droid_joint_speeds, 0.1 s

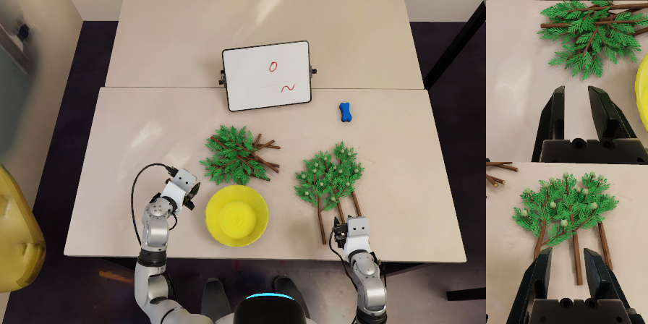R joints -3 -27 -20 -45 34 73 0, 298 -207 85, 87 11 -48, 14 -99 1, 33. L joints -35 46 -1 3 -17 51 -41, 392 205 90, 72 -35 -60, -52 -84 -14, 24. Camera 59 41 1008, 40 3 -92, 3 -100 -1

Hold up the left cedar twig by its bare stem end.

[0.07, 0.33, 0.08, -0.47, 0.14, 0.56, -0.27, 0.60, -0.15, 0.23, -0.25, -0.20, -0.09, 0.23, -0.36, 0.73]
